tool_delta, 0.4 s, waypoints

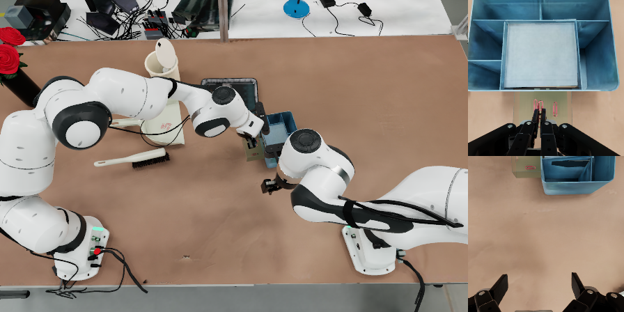R 162 955 308, 1 100 0, 98 -1 20, 88. L 77 1062 547, 30 95 5, 19 -1 -98, 7. Camera 1141, 0 91 41, 100 0 0

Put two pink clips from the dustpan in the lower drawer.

R500500500501500500501 L500498499501500498493
